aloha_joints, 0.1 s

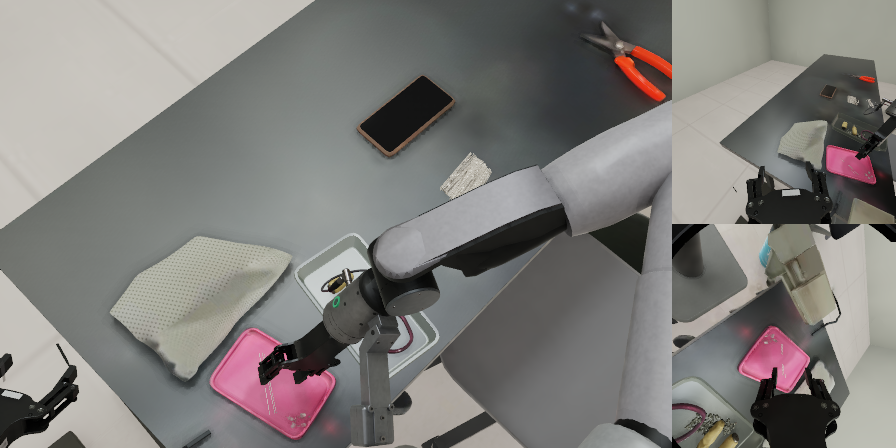R joints -74 120 60 -128 3 5 38, 338 -51 65, 24 52 -82, 46 68 57, 44. L joints -83 73 82 -105 -74 30 -30, 499 161 200, 48 -71 -53, -83 -56 1, 69. Camera 127 62 965, 32 -31 -90, -70 -72 0
[-1.454, 1.279, 1.434, -1.826, -1.293, 0.521, -0.520, 0.98, -1.296, 2.088, 1.052, -2.230, 0.051, 0.079, 0.657, 0.63]

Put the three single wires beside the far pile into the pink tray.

[-1.454, 1.279, 1.434, -1.826, -1.293, 0.521, -0.520, 0.99, -1.215, 2.032, 1.066, -2.254, 0.106, 0.048, 0.714, 1.00]
